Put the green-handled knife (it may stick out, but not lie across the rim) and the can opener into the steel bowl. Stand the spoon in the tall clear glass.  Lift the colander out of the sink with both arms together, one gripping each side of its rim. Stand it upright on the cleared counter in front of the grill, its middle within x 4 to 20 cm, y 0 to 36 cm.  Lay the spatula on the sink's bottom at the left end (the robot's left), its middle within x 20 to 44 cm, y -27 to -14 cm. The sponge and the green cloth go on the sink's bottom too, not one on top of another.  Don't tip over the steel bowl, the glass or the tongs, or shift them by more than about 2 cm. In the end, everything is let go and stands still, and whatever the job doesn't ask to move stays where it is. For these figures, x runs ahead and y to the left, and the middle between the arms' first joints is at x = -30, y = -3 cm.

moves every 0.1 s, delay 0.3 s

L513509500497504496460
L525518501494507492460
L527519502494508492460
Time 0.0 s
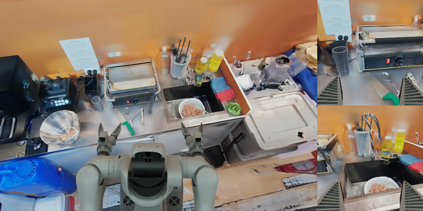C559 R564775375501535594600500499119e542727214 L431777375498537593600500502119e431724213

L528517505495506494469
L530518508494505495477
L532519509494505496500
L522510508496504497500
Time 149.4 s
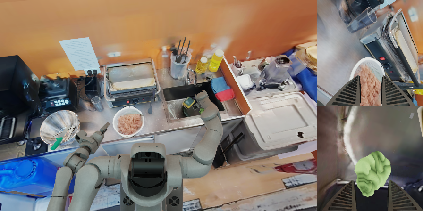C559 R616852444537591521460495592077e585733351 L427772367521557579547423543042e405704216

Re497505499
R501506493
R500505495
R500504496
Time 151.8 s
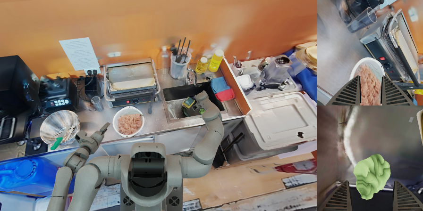C559 R616852444536591521460494592088e586733350 L427772367521557579547423543042e405704216

R500501498
hold
hold
hold
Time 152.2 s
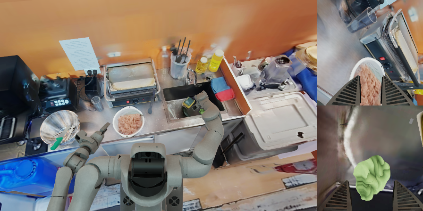C559 R616852443536591521460495592088e586733350 L427772367521557579547423543042e405704216

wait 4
R497479499
R493459497
R494446500
R495444500
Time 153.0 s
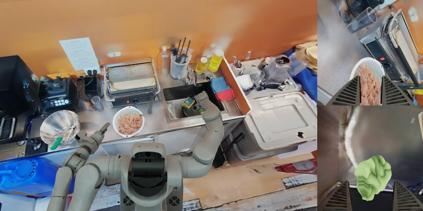C559 R615851442536591520460496592088e590729350 L427772367521557579547423543042e405704216

R495444500
R494445500
R494445500e517476492
R494445499e514477491
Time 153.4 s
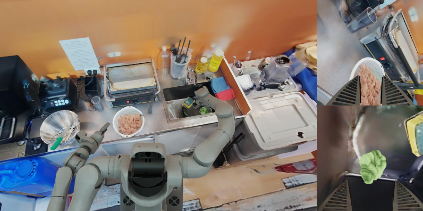C559 R612831440536591520460496592088e601716348 L427772367521557579547423543042e405704216

R497468499
R500487502
R501498501
hold
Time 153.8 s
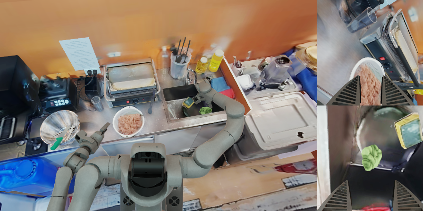C559 R609812440536591521460495592088e606707345 L427772367521557579547423543042e405704216

hold
hold
hold
hold
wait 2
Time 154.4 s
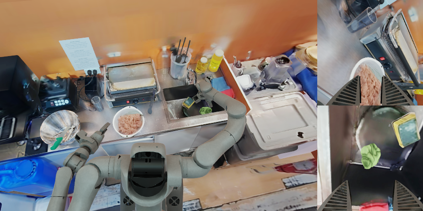C559 R610812440536591521460495592088e607706345 L427772367521557579547423543042e405704216

hold
hold
hold
hold
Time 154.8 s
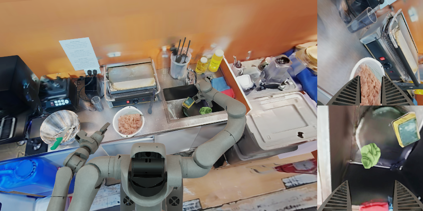C559 R610812440536591521460495592088e607706345 L427772367521557579547423543042e405704216

hold
hold
hold
hold
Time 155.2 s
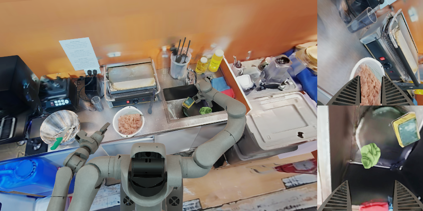C559 R610812440536591521460495592088e607706345 L427772367521557579547423543042e405704216

done
